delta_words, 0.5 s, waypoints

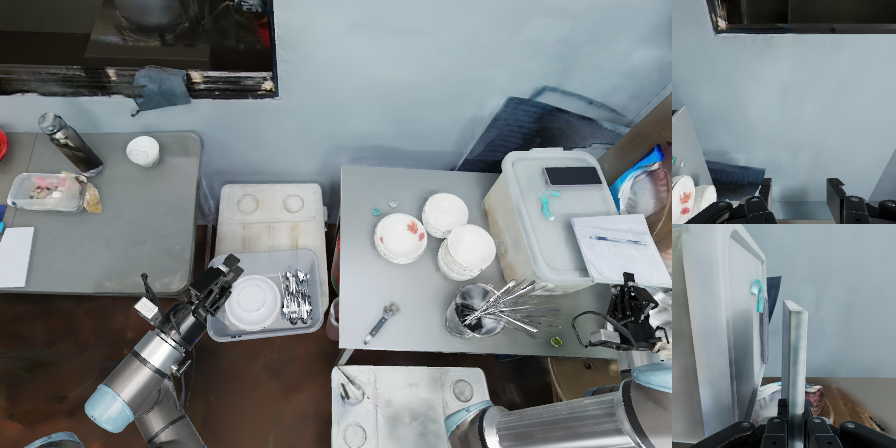R 753 847 317, 19 0 98, 0 -100 0, 13. L -137 739 281, 56 0 83, -1 -100 0, 48. Camera 1143, 7 89 46, 100 -8 0

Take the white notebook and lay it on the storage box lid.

R left 1 down 24 near 1 close 12 L right 0 close 1
